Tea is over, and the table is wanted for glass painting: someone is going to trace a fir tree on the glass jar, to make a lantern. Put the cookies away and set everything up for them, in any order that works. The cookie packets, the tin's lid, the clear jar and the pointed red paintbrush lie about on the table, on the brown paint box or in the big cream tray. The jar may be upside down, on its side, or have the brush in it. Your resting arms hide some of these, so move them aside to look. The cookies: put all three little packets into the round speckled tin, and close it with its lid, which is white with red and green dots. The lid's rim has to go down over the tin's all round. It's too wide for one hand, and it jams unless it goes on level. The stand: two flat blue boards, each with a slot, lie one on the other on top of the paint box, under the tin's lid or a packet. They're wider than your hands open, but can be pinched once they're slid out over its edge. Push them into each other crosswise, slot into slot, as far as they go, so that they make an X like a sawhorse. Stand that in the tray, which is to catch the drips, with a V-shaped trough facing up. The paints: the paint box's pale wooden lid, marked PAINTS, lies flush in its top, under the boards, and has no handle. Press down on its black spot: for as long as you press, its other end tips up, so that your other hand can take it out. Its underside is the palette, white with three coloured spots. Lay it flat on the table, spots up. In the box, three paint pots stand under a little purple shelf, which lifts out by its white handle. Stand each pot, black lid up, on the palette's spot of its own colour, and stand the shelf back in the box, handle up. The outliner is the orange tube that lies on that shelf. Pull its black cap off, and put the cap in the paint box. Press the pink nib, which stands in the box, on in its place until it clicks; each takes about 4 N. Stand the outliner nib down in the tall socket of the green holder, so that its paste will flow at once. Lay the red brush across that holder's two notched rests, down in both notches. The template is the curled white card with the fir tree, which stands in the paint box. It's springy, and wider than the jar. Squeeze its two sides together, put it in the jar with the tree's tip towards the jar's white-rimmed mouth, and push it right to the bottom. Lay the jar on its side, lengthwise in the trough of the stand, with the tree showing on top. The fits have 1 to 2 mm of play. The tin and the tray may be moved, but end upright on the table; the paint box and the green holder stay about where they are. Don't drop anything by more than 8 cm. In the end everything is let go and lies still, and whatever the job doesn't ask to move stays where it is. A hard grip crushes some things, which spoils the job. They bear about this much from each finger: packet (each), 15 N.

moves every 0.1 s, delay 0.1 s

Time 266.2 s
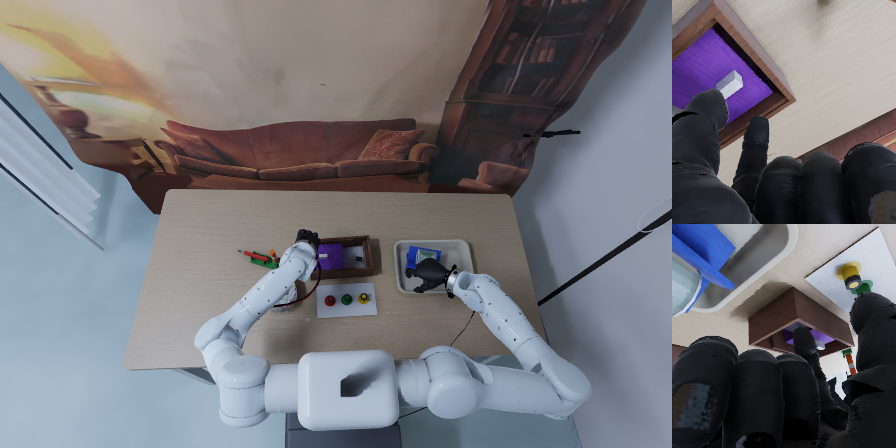C560 R567805369439574472534493406043e630737277 L478808402530595491494511599029e414772313

done
